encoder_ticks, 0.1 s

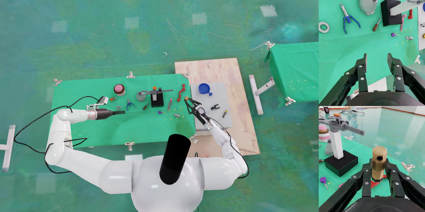R joints 27 -54 -22 45 -15 -52 -56, 487 -194 188, 82 53 -21, 56 -82 10, 26. L joints -72 26 51 -58 65 74 -68, 394 289 218, 26 -55 -80, -10 -83 54, 43. Camera 55 30 1415, 30 -1 -95, -3 -100 0
2350,1431,1797,2559,1872,1453,1410,26,1226,2338,2630,1387,2791,2888,1280,43

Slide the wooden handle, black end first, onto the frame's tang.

2355,1404,1794,2546,1901,1454,1475,0,1226,2338,2630,1387,2791,2888,1280,42
